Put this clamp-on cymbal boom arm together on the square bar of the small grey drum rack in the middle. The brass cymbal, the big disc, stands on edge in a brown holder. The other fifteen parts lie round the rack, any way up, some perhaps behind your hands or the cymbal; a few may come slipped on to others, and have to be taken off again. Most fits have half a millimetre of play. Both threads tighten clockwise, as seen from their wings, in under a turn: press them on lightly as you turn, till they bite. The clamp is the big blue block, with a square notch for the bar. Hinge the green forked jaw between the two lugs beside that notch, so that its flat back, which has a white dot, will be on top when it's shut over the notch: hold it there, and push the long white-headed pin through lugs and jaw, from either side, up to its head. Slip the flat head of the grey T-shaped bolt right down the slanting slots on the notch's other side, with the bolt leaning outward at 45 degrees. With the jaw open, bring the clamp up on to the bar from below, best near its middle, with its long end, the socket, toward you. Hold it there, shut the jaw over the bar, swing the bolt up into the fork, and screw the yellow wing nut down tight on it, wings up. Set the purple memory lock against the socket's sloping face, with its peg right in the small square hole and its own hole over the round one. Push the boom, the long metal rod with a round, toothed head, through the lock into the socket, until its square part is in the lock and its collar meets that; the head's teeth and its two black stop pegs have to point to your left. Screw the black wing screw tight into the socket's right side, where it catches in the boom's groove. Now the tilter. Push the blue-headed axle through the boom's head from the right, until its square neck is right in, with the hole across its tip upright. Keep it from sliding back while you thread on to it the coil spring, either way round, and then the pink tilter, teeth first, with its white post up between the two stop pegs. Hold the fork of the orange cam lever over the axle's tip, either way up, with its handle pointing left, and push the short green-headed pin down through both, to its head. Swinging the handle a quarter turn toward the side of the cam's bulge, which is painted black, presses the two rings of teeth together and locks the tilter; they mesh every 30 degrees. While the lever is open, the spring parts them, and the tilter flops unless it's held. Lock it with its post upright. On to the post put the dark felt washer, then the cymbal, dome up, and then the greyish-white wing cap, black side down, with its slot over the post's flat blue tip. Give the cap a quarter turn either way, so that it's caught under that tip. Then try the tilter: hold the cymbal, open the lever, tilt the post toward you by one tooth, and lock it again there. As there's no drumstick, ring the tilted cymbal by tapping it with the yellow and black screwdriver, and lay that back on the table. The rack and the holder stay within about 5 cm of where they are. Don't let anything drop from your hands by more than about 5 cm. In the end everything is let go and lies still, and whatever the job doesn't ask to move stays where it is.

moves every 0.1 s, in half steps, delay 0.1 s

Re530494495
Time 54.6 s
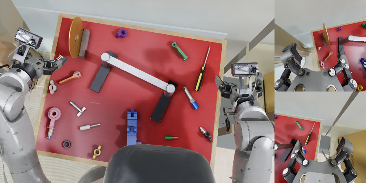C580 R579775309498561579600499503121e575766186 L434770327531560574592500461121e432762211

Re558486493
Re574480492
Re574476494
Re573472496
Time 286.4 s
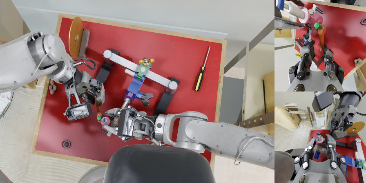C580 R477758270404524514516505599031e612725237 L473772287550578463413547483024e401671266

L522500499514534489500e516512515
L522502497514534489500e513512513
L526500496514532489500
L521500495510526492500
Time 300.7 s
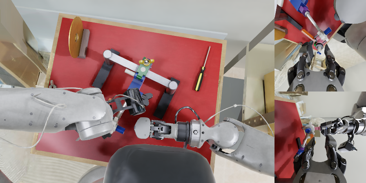C580 R499759265400501507499400501035e623722223 L479759269504600502533501406034e405664265

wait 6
L500478500
L500454500
L495442513505494495500
L489444523510486490500
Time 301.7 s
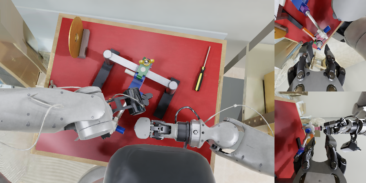C580 R499759265400501507499400501035e623722223 L478754269503600503534501406034e402662262

L476466532513478485500
L470486541515472482500
L467502544514470480500
L469506544516470480500
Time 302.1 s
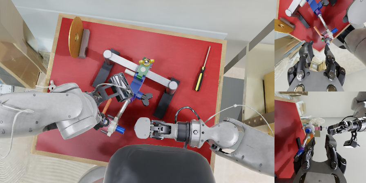C580 R499759265400501507499400501035e623722223 L474748276513598514549506413034e392665253

L469512544516470482500
L471516543515470482500
L473522543512470481500
L474526547514470480500e467554462
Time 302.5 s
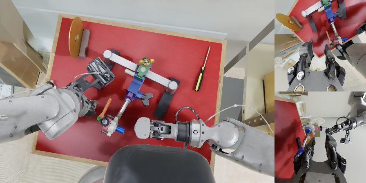C580 R499759265400501507499400501035e623722223 L468751287521593529568508427034e382673244

L474532549514470480500e472550467
L476536548514472480500
L470540550513470483500
L468542550513470483500
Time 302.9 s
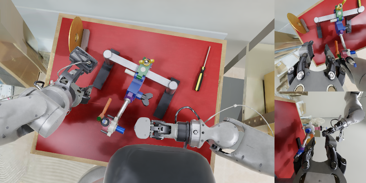C580 R499759265400501507499400501035e623722223 L464756298526585545582505443034e377682239

L478528531506482490500
L476530530506484490500
L474532547511478485500
L472534533506480488500
